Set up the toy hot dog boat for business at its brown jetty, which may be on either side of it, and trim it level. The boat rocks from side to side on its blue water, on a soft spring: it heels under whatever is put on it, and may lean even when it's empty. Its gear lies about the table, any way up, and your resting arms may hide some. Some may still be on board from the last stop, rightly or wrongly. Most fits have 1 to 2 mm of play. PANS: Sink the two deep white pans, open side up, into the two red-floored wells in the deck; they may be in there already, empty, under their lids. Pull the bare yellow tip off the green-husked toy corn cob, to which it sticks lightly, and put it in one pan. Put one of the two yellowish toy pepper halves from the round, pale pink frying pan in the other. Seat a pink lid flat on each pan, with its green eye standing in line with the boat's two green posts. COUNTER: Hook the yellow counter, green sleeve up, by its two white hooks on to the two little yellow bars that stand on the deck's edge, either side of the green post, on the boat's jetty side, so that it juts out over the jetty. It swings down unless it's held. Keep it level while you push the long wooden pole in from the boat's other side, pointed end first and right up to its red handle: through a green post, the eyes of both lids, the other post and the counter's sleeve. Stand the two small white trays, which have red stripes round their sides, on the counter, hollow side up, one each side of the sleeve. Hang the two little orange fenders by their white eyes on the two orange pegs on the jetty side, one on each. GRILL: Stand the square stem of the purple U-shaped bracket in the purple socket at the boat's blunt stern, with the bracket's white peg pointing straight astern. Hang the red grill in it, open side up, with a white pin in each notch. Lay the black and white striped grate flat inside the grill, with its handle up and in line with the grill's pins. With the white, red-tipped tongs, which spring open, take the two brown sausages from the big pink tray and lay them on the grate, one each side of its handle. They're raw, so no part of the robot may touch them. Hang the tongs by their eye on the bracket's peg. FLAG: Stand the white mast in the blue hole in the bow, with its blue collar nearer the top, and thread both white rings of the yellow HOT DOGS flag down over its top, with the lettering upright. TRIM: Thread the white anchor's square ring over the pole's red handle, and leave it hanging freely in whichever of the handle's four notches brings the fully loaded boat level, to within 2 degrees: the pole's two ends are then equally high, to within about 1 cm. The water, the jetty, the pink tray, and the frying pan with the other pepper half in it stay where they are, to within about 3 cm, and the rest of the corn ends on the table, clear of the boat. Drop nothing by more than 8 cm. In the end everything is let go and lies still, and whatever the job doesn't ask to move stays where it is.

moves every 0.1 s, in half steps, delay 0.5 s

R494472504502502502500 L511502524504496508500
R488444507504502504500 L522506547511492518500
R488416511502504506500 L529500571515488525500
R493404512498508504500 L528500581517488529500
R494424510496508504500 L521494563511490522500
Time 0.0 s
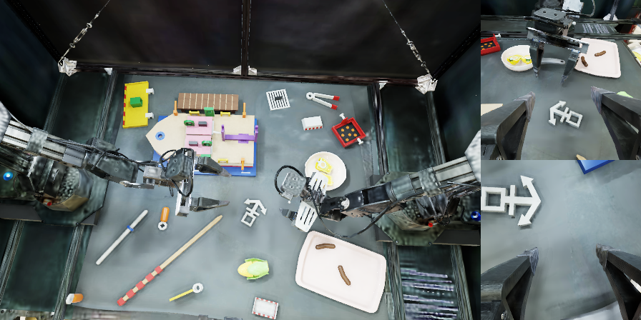C570 R531718302449581529545496589063 L494685300596528491494492401062

R507432520498510498500 L515490559509492520500
R519432527502508492500 L511486562511494522500
R522428533504508490500 L507484566511494522500
R533430528501506486500 L501480570511494524500
R543432524497502482500 L497478568509494526500
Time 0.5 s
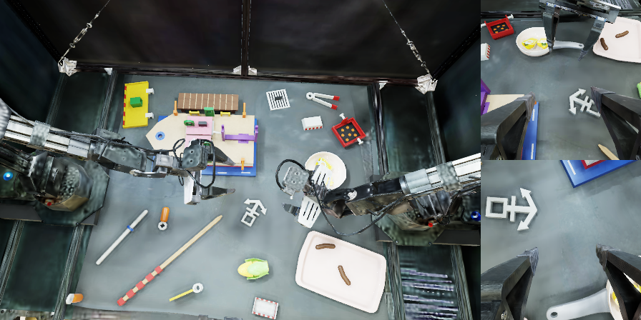C570 R532707305450581532544491589063 L497688310589545499500499400062

R545434520495500482500 L493476568509496526500
R549436510491496480500 L483470573507496528500
R552436496487492481500 L475466575505496530500
R540444492487492487500 L479468563505496524500
R537448484485488489500 L471462561503496524500
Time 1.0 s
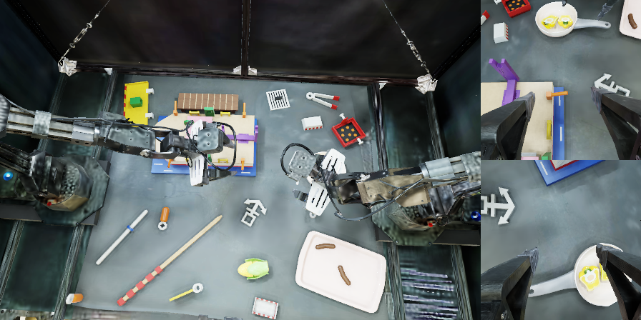C570 R539695311462585537545483588063 L497689322578562506503506400062

R537448476483484489500 L461458560503500528500
R531452477484486493500 L463460556501500524500
R531454473482484493500 L455474556499500526500
R533458468482480493500 L448488552497500528500
R527460471484480495500 L454496546495500526500
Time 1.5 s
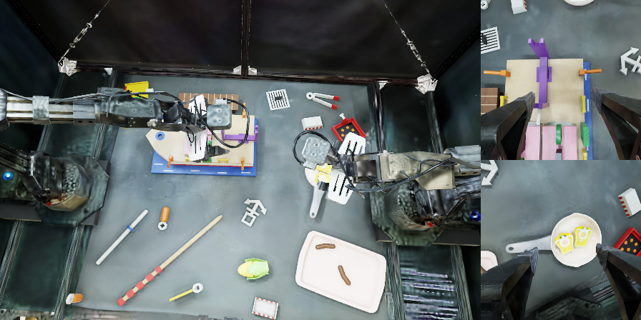C570 R552685312476593529535480591063 L491686335561579510503511401062

R517464475488484499500 L462504538495500520468
R509468482490488502500 L471510527497500514468
R505472484492490502500 L477512523496500510481
R503474488492492502500 L483508521498502508500
R502476490494494504500 L485506519498500506500
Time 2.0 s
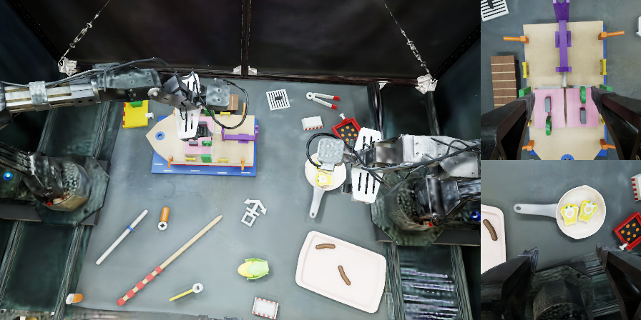C570 R561678307483598515520489597063 L480684346541591509499510401062

R498478492496496504500 L489504517498500504500
R498480492496496504500 L491502514
R496482492496496504500 L491500514498500502500
R496482492496496504500 L491502512498500504500
R494480494496496504500 L490504510
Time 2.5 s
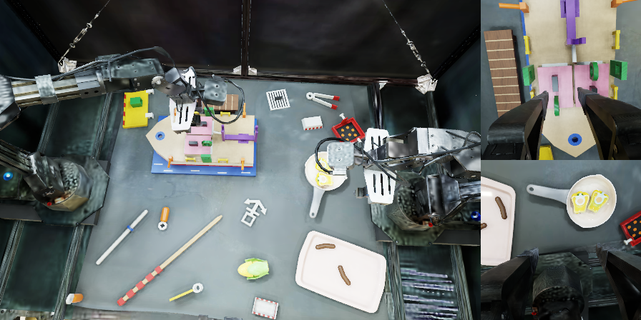C570 R565674303485599507510495599063 L474688350529595506497507400032

R494482494496496504500 L491502512498500502500
R494484496 L494498510
R492484496 L496496510
R492486498 L498494508
R490486498 L500494508
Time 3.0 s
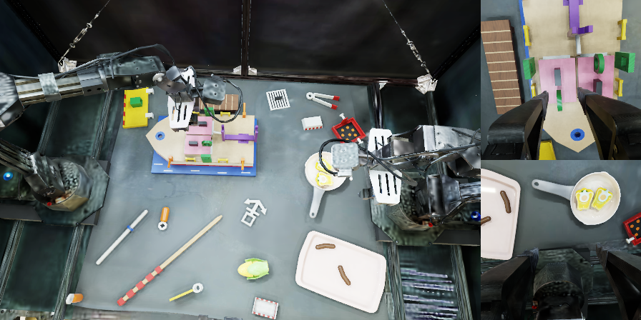C570 R567673302486599504507497600063 L471690351525597504496505400032

R490486498 L500492508
R490488498 L500492508
R492492498 L500494506
R496496500 L502494504
R496498500 L504494502
L504494502
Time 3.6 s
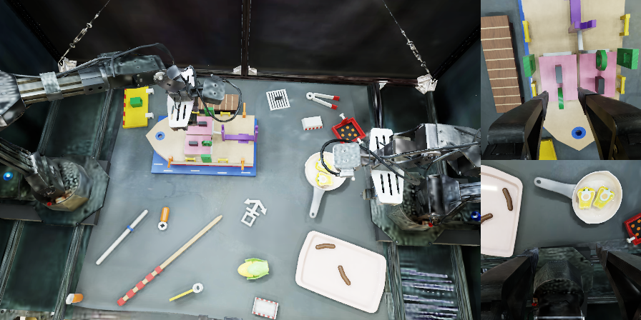C570 R567672302485599503506498600063 L470691352524597503496504400032

L502494502
L502496500
hold
hold
L506510502
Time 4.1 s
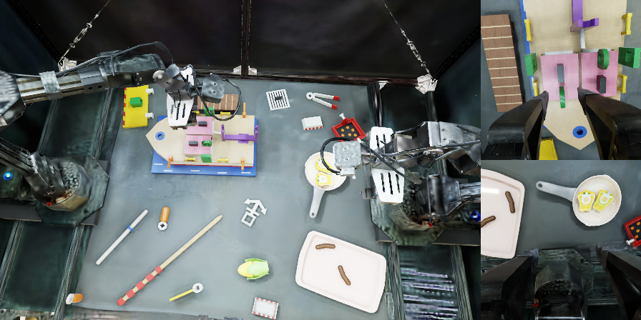C570 R566671302484599502506499600063 L470691352524597503496504400032

L512520503498496500500
L514536497
L512542493498500502500
L510538490
L503538488
L503536486
L501534486
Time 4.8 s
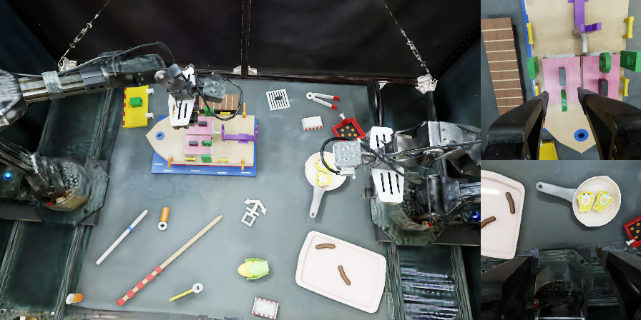C570 R566670302483599502506499600063 L472693353525597503497504400032

L501532486498502504500
L499528488496502506500
L500526494
L498524498498500504500
L500516502
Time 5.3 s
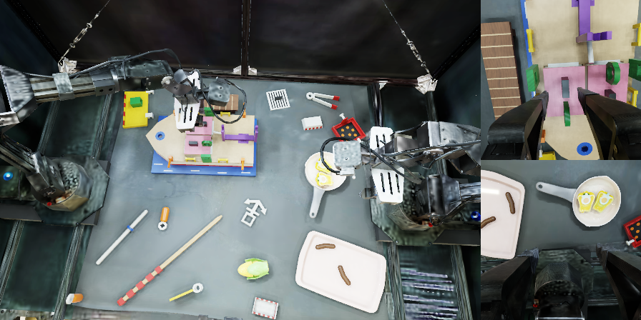C570 R566670302483599502506499600063 L474697354526597504497505400032

L500512500
L498512498
L498510498
L496510498
L496510498
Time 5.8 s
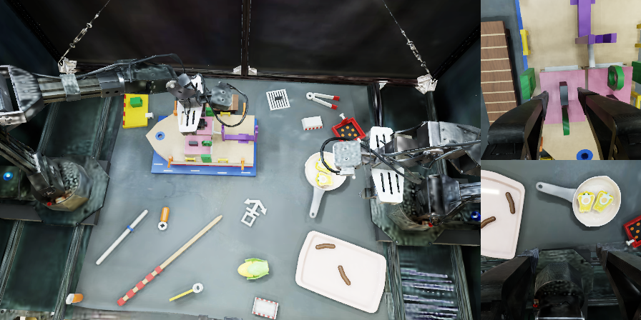C570 R566670302483599502506499600063 L475701353524597503496504400032

L498508498
L496506498
L498504498
L498502498
L498502498
hold
